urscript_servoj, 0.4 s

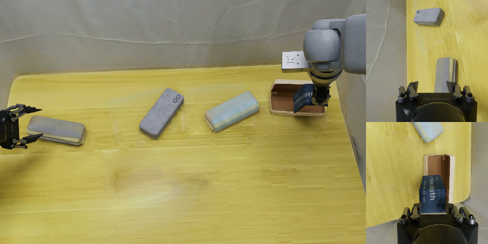R joints 61 50 -144 90 61 -33 -25, 480 -519 151, 13 -32 -94, 87 -41 27, 51. L joints 8 -42 42 -65 3 -22 41, 664 182 124, 39 -59 -71, -70 30 -64, 64. Camera 90 0 1012, 44 -16 -88, -35 -94 0
servoj([1.0629, 0.8663, -2.5102, 1.5689, 1.0671, -0.5756, -0.4350]) # right
rq_move(128) # right
servoj([0.1427, -0.7388, 0.7339, -1.1361, 0.0595, -0.3829, 0.7188]) # left
rq_move(95) # left

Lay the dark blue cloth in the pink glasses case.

servoj([0.9673, 1.0256, -2.4846, 1.5349, 1.2347, -0.6013, -0.3376]) # right
rq_move(161) # right
rq_move(96) # left
